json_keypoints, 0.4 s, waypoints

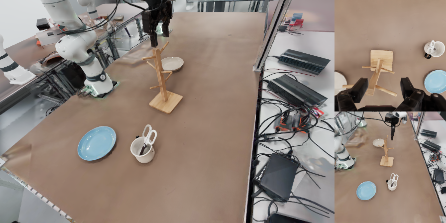R 554 -36 406, -7 0 -100, -9 -100 1, 62. Camera 840 -533 644, -35 56 -75, 90 41 -12
{"arm": {"points": [563.0, -35.8, 526.0, 557.8, 5.0, 406.1, 550.2, -76.3, 406.6]}}

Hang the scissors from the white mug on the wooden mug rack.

{"arm": {"points": [568.5, -123.9, 419.4, 570.7, -97.0, 295.5, 548.5, -174.9, 305.1]}}
